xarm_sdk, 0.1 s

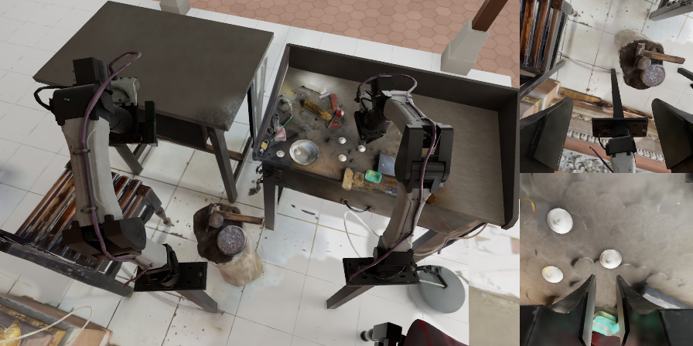R 435 -329 51, 32 6 -95, 17 -99 0, 22. L 273 347 302, 48 -2 -88, -1 -100 1, 87. Camera -190 30 929, 50 1 -87, -2 -100 -2
right.set_servo_cartesian([435.2, -328.7, 50.8, -179.8, -18.8, 9.4])
right.set_gripper_position(211)
left.set_servo_cartesian([273.1, 347.0, 302.5, 179.2, -28.4, -0.5])
left.set_gripper_position(850)

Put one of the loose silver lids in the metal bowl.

right.set_servo_cartesian([438.9, -332.2, 36.9, -179.8, -18.7, 9.3])
right.set_gripper_position(213)
